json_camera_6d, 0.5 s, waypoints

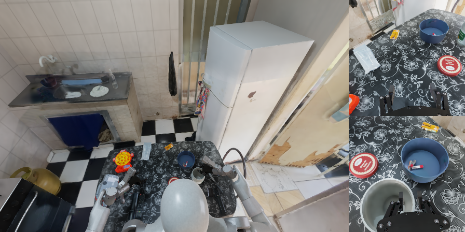R 202 417 1170, -65 18 74, 46 -68 57, 27. L -239 439 1079, 52 -12 84, 80 43 -43, 71. Camera 1257, -2 -70 -71
{"right": {"position": [0.202, 0.417, 1.170], "rotation": [-0.603, -0.711, -0.360, 0.459, -0.679, 0.573], "gripper": 0.027}, "left": {"position": [-0.239, 0.439, 1.079], "rotation": [0.306, -0.896, -0.321, 0.796, 0.426, -0.431], "gripper": 0.071}}

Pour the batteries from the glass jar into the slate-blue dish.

{"right": {"position": [0.237, 0.392, 1.118], "rotation": [-0.603, -0.712, -0.360, 0.461, -0.679, 0.572], "gripper": 0.028}, "left": {"position": [-0.239, 0.439, 1.079], "rotation": [0.307, -0.897, -0.319, 0.795, 0.426, -0.432], "gripper": 0.070}}
